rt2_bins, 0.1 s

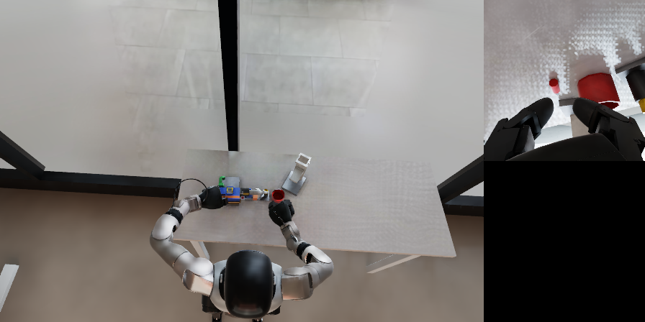R 340 -144 52, 57 -32 -76, 58 81 9, 21, tips -11 68 128, -11 97 125, -47 42 59. L 334 147 110, 39 3 -92, 8 -100 0, 15, tips 5 72 123, 6 94 129, 45 42 56. Camera -99 14 1254, 48 3 -88, 6 -100 1

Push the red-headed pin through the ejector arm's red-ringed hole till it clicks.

0 128 126 125 120 123 131 180 128 128 128 128 128 128 128 128 128 128 128 128 128 128 128 255 128 128 128 128 128 128 128 128 128
